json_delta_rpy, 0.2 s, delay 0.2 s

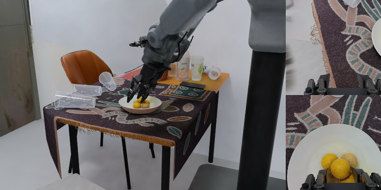R 497 91 48, 44 17 -88, 37 -93 1, 46. L 433 321 132, 49 -16 -86, -30 -95 1, 55. Camera -13 1267 493, 38 -87 -31, -92 -40 0

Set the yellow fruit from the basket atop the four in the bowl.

{"right": {"position": {"x": -25.5, "y": -9.8, "z": 27.1}, "rotation": {"roll": 0.2, "pitch": 0.0, "yaw": 0.0}, "grip": 0.79}, "left": {"grip": 0.62}}
